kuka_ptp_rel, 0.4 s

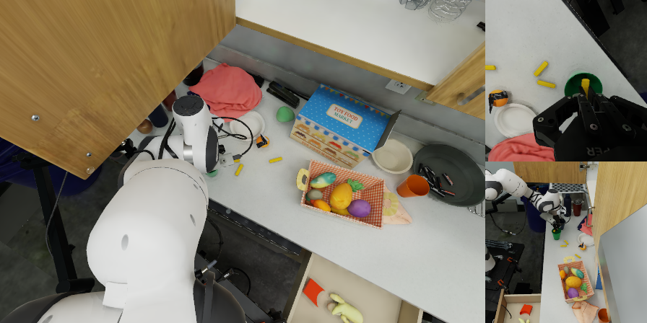R joints 24 19 13 -121 -7 140 -13, 461 358 295, 0 0 -100, -82 57 0, 12. Camera 279 62 1053, 31 24 -92, 61 -79 0

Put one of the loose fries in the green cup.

PTP_REL {A1 0.90, A2 3.57, A3 -1.04, A4 0.31, A5 -1.15, A6 3.20, A7 0.83}
GRIP(0.0)
